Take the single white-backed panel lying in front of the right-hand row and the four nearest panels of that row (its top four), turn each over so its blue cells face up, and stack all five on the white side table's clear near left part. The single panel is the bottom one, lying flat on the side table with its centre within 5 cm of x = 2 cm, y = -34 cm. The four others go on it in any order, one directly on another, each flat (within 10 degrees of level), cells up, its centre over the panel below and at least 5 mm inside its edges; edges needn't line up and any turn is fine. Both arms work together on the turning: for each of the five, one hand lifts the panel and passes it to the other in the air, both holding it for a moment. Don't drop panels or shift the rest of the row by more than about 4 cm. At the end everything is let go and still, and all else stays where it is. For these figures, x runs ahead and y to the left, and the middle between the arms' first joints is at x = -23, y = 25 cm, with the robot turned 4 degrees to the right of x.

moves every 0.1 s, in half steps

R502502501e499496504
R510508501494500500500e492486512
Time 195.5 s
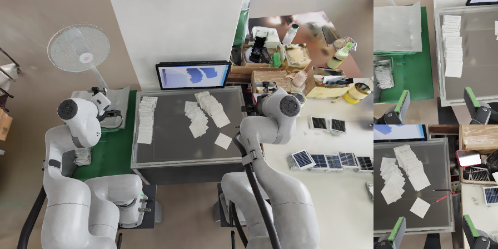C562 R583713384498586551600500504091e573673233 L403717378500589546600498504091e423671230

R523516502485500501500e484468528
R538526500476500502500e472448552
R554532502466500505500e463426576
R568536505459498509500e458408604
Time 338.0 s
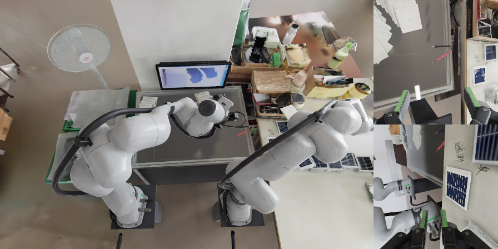C562 R653768367412547494547588504025e623674330 L554743382538588530591460503091e437648303

R479484512500508500500
R482488511500508500500
R483490511500508500500
R483492511500508500500
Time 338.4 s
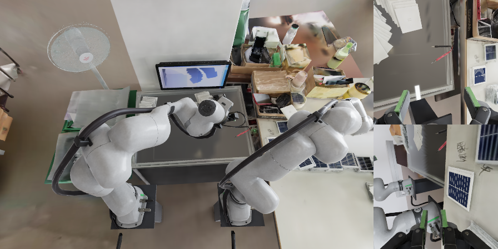C562 R651767367412547495546588504025e622673329 L554743382538588530591460503091e437648303

R487492513500506500500
R492496510
R498500506
R501502503
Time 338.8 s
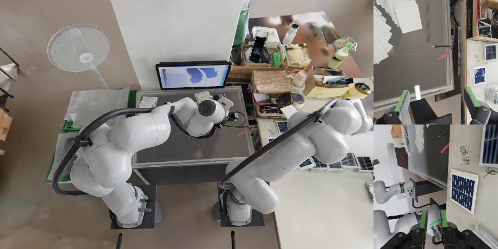C562 R650766369412547497547588503025e621672329 L554743382538588530591460503091e437648303

R502504501
R504504499
R504502499
hold
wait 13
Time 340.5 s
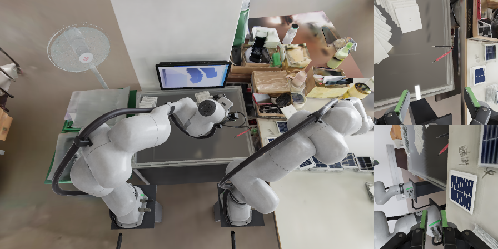C562 R650766369412547497547588503025e621672328 L554743382537588530591460503091e437648303

hold
hold
hold
hold
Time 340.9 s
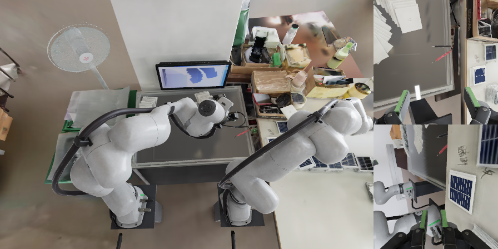C562 R650766369412547497547588503025e621672329 L554743382537588530591460503091e437648303

done
